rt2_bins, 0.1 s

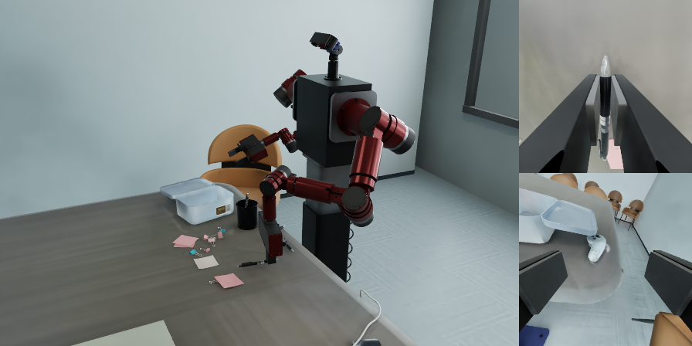R 284 -429 139, 92 0 -38, 11 -96 27, 78. L 409 386 52, -8 -12 -99, 12 98 -13, 9. Camera 939 1740 890, -32 -88 -34, -94 34 0

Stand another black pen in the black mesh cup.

0 128 128 128 128 128 128 2 124 104 132 116 143 147 255
